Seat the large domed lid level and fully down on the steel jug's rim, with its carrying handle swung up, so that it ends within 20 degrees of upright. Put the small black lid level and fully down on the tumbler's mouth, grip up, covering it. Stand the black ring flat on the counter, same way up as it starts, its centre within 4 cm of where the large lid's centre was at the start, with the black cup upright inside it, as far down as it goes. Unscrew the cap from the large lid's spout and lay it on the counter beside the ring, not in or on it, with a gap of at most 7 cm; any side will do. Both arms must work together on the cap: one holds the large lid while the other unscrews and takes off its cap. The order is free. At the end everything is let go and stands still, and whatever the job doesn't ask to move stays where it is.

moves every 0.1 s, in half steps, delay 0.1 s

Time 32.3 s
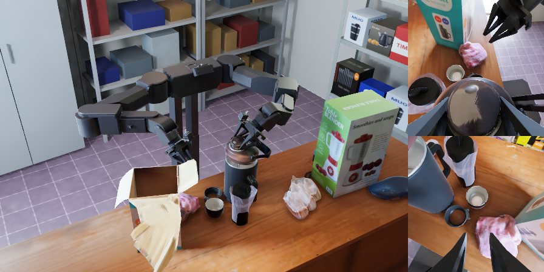C535 R487756577556571456437502422028e386718611 L532738582429568482464488593059e591711660

R511472497493498496500 L509504509
R512476500493496496500 L501508507502504496490
R509484500 L492514502505504491490
R507486499 L488518498507502488490
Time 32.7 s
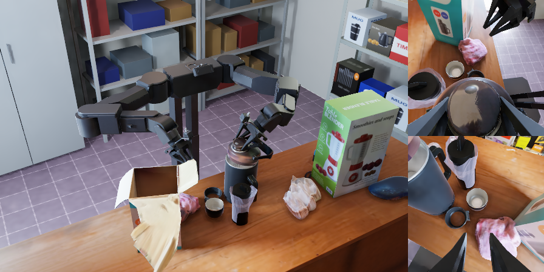C535 R488755577556569455437501422028e386717611 L534739583431570482465489593059e591711661

R507488499 L479514497507502488490
R506490501 L477510496507504488490
R504496500 L481510497507504488490
L483512493507502488490
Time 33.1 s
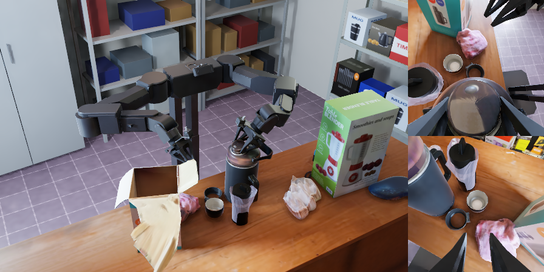C535 R488754577557569455438501422028e386717611 L532742583437577486464487592059e588709659

L482510495507502488490e469470485
L481512494505502491490e471472486
L481516494502502492490
L484512496
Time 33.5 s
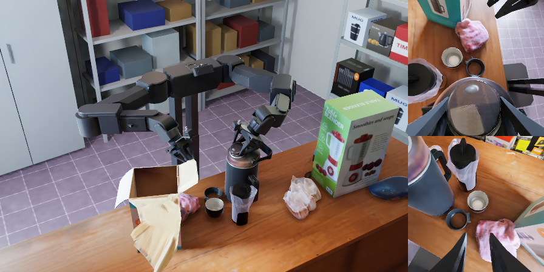C535 R488754577557569455438500422028e386717611 L531744582443581489463486592059e585706657

L485508499
L485508499
L485506499
L487506499
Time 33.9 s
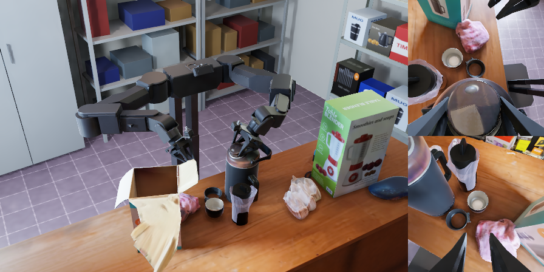C535 R488754577557569455438500422028e386717611 L531744582443581489463486592059e584706657

L490506501
L492502502
L493500501
L495502502
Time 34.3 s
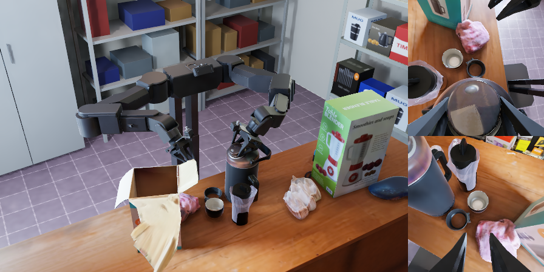C535 R489754577557569455438500422028e386717611 L530744582443581489463487592059e584706656

L497502501
L497500501
hold
L500498500500500500527
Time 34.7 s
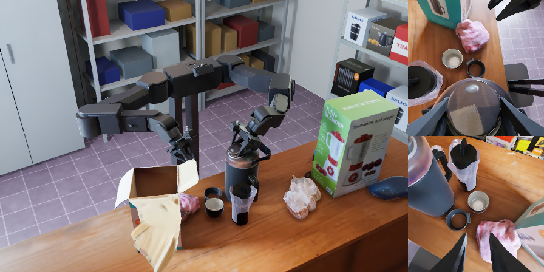C535 R489754577557569455438500421028e386717611 L530744582443581489463487592059e583706656

L500496500500500500527
L500496500500500500525
L504494500500498500506
L520474502
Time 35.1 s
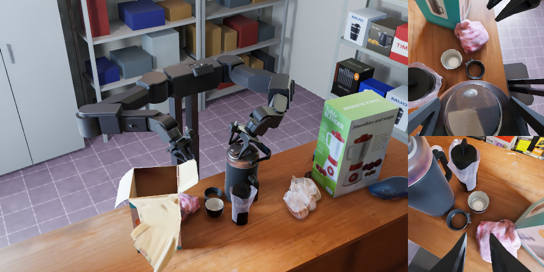C535 R489754577557569455438500421028e386717611 L529745582443582489464487592085e583705656

L529454505
L541432513502490505500
L553414520504480509500
R513490501511506504540 L564424549513462518500
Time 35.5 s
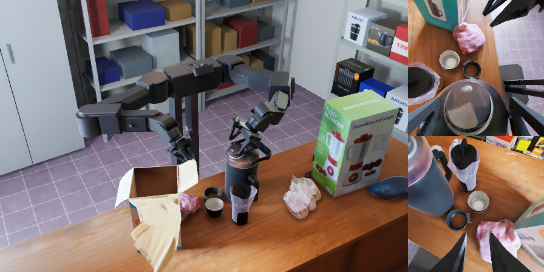C535 R489754577557569455438500421028e388717610 L532736584441580490460481590085e587702661

R525482500522510505540 L552440572521448528500
R556460501537514507540 L540460597523452533500
R561454492549524511523 L533472602522456535500
R578438486549526511511 L532488600524458540485e596560616
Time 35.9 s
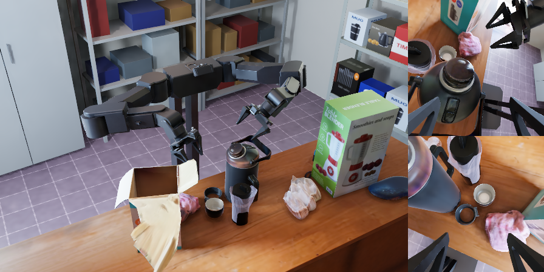C535 R496749579547583469429514431082e399712604 L540727596429566477437454563085e603703679

R576440487553528511500 L534498596522460544485e592614610
R576440482555530512500 L529504584517464557493
R574442481555534512500 L531518576518466555500
R576442482555538512500 L533520557512464557500
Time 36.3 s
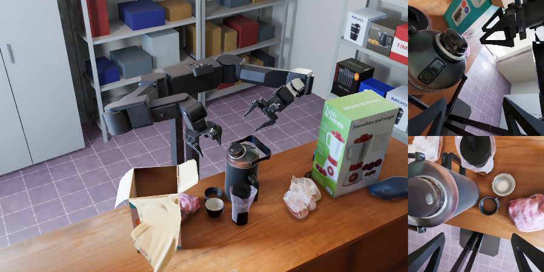C535 R511738579535594496416529454083e423702596 L547730609419546463442425532070e616726697

R576448487557538513500 L536522543508464559500e494704565
R569458486551538512500 L542536519511462559500e468694551
R562464484544538511500e601436524 L540538497508460559500
R538498489527524506500e559468512 L533542470509462553500
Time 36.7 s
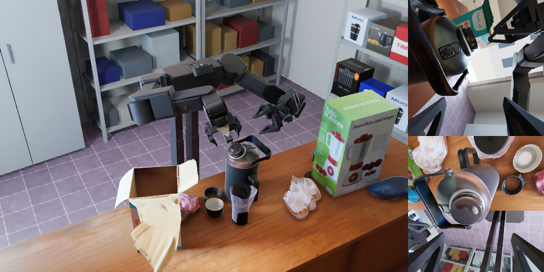C535 R526729581528593525407532484083e443692596 L556738612421516441472405512070e613762706

R519524486503514502500 L539544455513462551500e425626495
R500528496504504500500 L533534452511470543500e428600481
R496526503508500502500 L529528457508476532500
R495516502506500501500 L527516476506484515500
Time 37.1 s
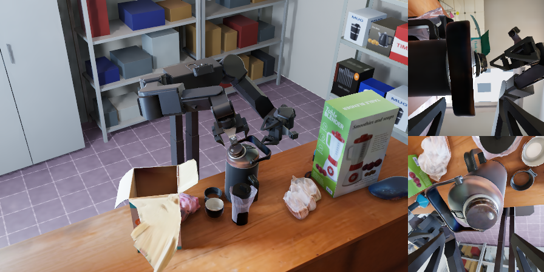C535 R529730579529593523406532490083e450689597 L559747604432500427499400501070e601782706

R493512501 L522500494503494504500e488512498
R493514501 L516494500e494504499
R495514502 L509492500
R494512499 L508498502
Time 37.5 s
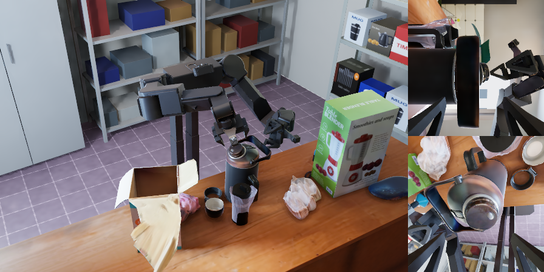C535 R529731579529593524406532490083e450690597 L561747603434500425500400500070e599785704

R494508499 L508498502
R495502497 L509498500
R496502500 L508500502
L506500501
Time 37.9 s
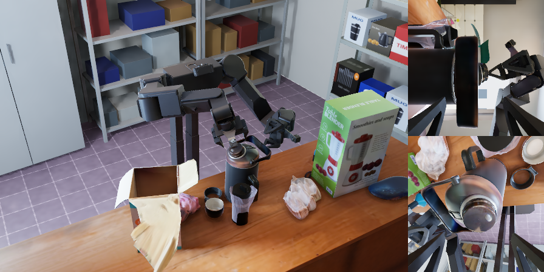C535 R529732579529593525406532491083e449690597 L562746603434500425501400500070e599785704

hold
hold
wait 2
R504516505 L491504491
R509534509 L483508481
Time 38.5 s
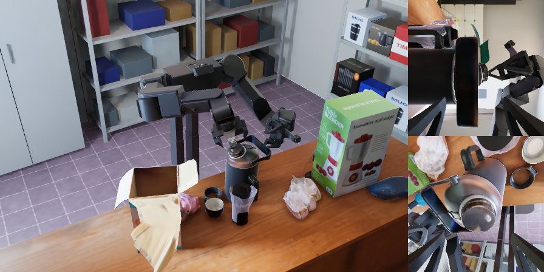C535 R529733579529593524406532491083e449692596 L562747603434500425501400500070e597786703

R514546517 L472508468e457524458
R514544517 L458502461e444530441
R515530515 L454486467495504509500
R513524514 L473490478
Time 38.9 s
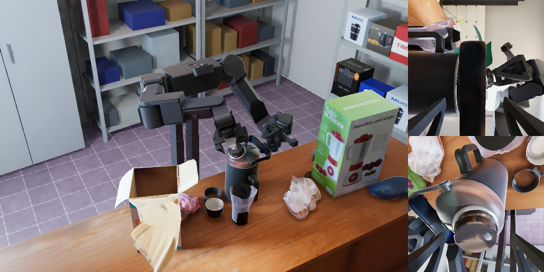C535 R531742581528593525405531491083e450698594 L556748597434500425501400500070e592789698

R510510510 L491494488
R509500509 L491494491e480508482
R509494505 L490494494e479508484
R509494505 L486484497
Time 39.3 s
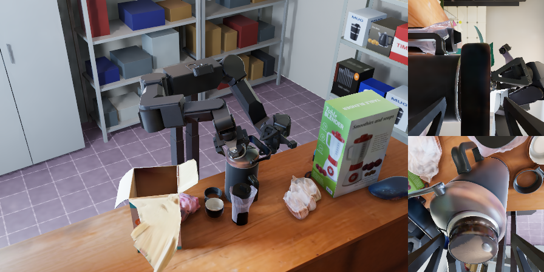C535 R531744582528593525405531491083e450700593 L556749595435501424500400499070e590790695

R507494504 L491492500
R505494503 L494492499
R505496503500500500460 L494494499498502499460
R505496503500500500460 L494494499500502500460
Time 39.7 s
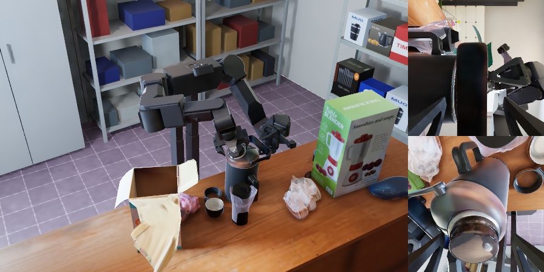C535 R531744582529592525406532491070e450700593 L556749595435500424500400500056e589790694

R505496503500500500460 L494496499500502500460
R500498500499500502460 L496496500500500500465
R500498500500500500460 L496496500499500502469
R501500498500500500460e501506498 L496496500499500502469
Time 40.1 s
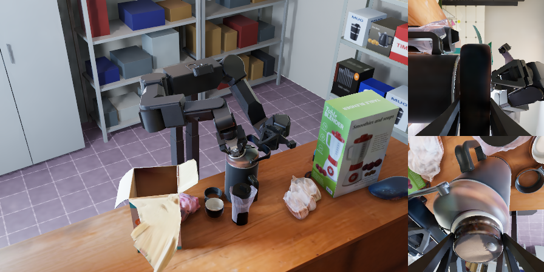C535 R532744582529592525406532491060e450700593 L556749595435500424500400499033e589790694

L497498498500502500469
hold
hold
hold
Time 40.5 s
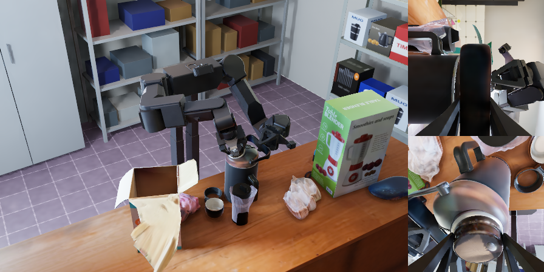C535 R531744582528592525405531491060e450700593 L556749595435500424501400499033e588791694

hold
R502500501495486497490
R502498501490474492490
R496500503486456488490
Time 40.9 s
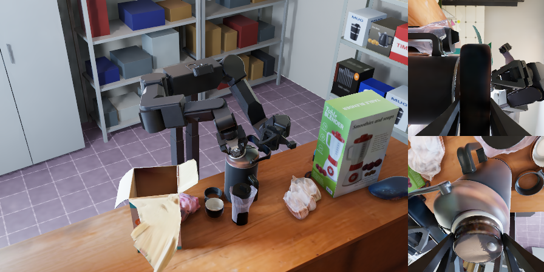C535 R532744581529592525408534483060e449701593 L556749595435500424501400499033e588791694

R494500503481440485490
R492500507477430483490 L497500501
R493498505476424482490
R491498504477422480490
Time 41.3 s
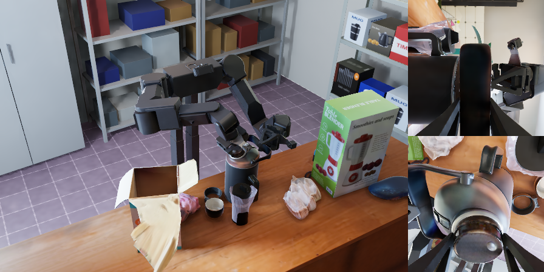C535 R533743582529593525434538435060e445703592 L556749595435500424501400499033e588791694

R492498502478424478490
R494498499478424478490
R495498497478424478490e496502500
R496498495479426479490e503494502
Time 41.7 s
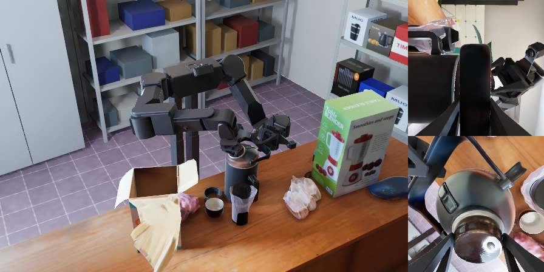C535 R532743583528593525490529405060e443706591 L556749595435500424501400499033e588790694

R495498493479428479490
R499498493477428480490
R504502493477428480490e535486503 L504498500
R502504492480432482490e540480506
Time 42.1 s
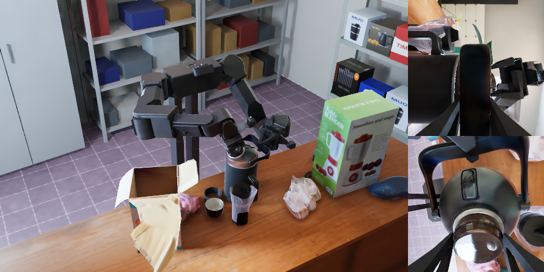C535 R531742583531592525548508412060e446706591 L556749595434500425500400499033e588790694

R502508492479438488490
R502506492486456492490
R504506493490468492490
R498494492495484497490
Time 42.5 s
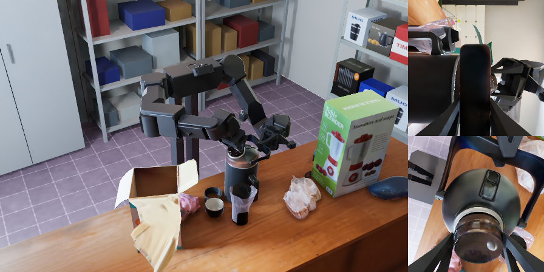C535 R531742583529592526577493437060e452703593 L556749595435500424501400499033e588790694

R494482490e515448518
R494484490e509450517
R495490488494504506490
R495494493
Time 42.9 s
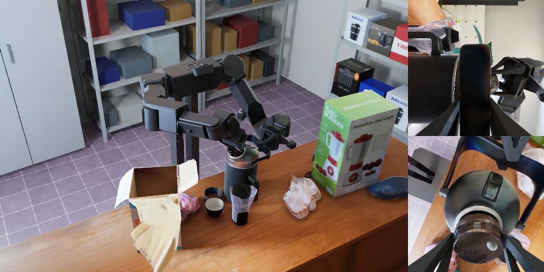C535 R531741583528592527579494438060e454699594 L556749595435500424501400499033e588790694

R495494493
R495492493
R495492493
R497492494
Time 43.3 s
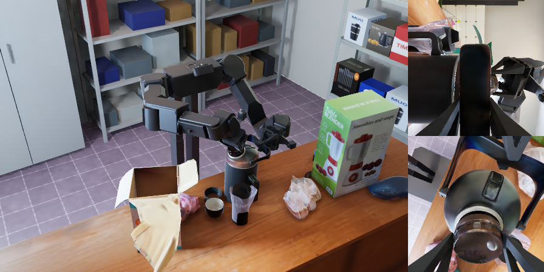C535 R531741583528592527578495438060e454698594 L556749595435500424501400499033e588790694

R497492494
R497496496
R498496495
R497496496
R497496496
R497498496
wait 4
R487482495
R475466491500502500490
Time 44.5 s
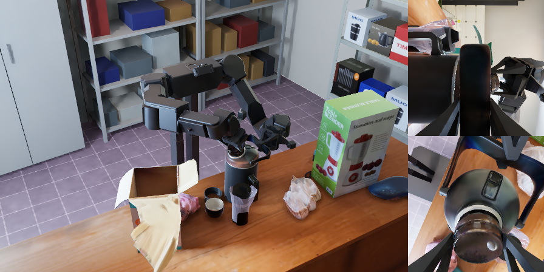C535 R531740582528592527578495438060e451697595 L556749595435500424501400499033e588791694

R437478506498516503490 Le477512492
R405504527499528506490e368470511 Le474516490
R379534570502528508490e335476520 L497494498
R380542588500532516490
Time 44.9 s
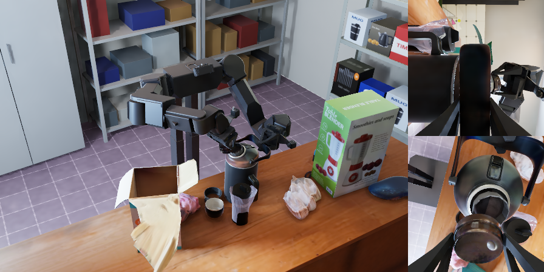C535 R516738581531593519561496421060e436693597 L556749595434501425501400499033e586791693

R410560624503536515490
R425582644504546521490
R464592656504548521490 L497484501504500489514e502486480
R496598667503550523490 L492472498511500476510e523458467
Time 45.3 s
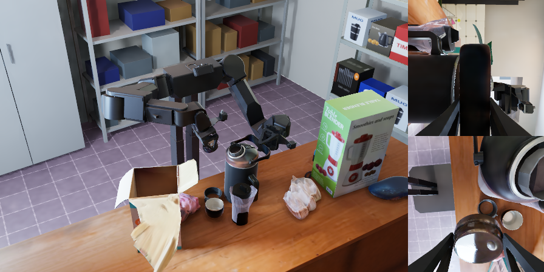C535 R506747596530595511530502405060e421690601 L556748595435503424498400498033e588788690

R531602663504544523490 L484452491522500460509
R554600658504534523490 L483438490528500442500
R575590642505520523490 L477424487527502430500
R581584611507524520490e683538470 L469428481532502426500
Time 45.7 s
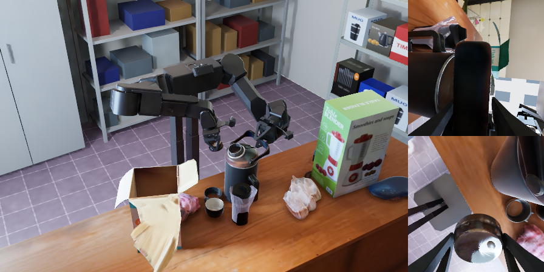C535 R517763618522598501491503400060e437689599 L550739593440538429466408479041e595765678

R592584585507528516490e677576472 L458450472536500426500
R602578579511530513490 L459464462536496426500
R600564551508532511490 L453482461537496433500
R599552532504530509490e621592508 L447490459536498435500
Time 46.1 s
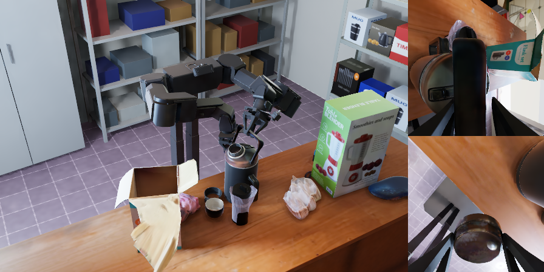C535 R536777630512599499467504406060e467700597 L540730588468577445428443462041e596723665

R573544517505526507490e582592504 L466500467528496449527
R560544520510522503490 L484502471519492462527
R542530507506518506490 L502486492510494483516
R543524501503516506490 L512466507504494493500
